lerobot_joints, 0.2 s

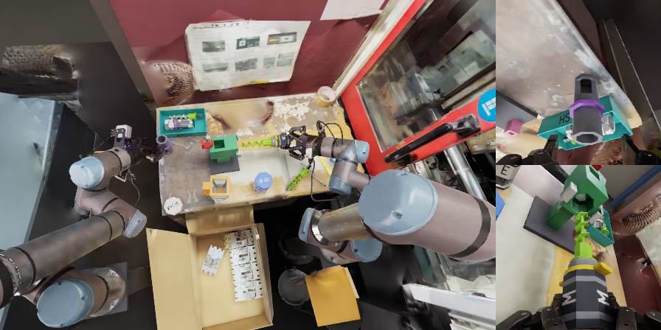R joints 60 -90 152 -163 -34 50, 442 -295 117, 50 66 -56, 75 0 67, 51. L joints 48 -82 141 -194 -86 -4, 486 219 131, 57 -42 -71, 59 81 0, 70. Camera 63 10 982, 32 -15 -94, -17 -98 10
{"right_j1.pos": 60.4, "right_j2.pos": -89.6, "right_j3.pos": 152.4, "right_j4.pos": -163.3, "right_j5.pos": -34.4, "right_j6.pos": 50.2, "right_grip.pos": 59, "left_j1.pos": 48.3, "left_j2.pos": -81.9, "left_j3.pos": 141.5, "left_j4.pos": -194.0, "left_j5.pos": -86.1, "left_j6.pos": -3.5, "left_grip.pos": 80}

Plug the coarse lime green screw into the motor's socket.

{"right_j1.pos": 60.4, "right_j2.pos": -89.6, "right_j3.pos": 152.4, "right_j4.pos": -163.3, "right_j5.pos": -34.4, "right_j6.pos": 50.2, "right_grip.pos": 12, "left_j1.pos": 48.2, "left_j2.pos": -81.7, "left_j3.pos": 141.6, "left_j4.pos": -194.2, "left_j5.pos": -85.8, "left_j6.pos": -3.4, "left_grip.pos": 80}
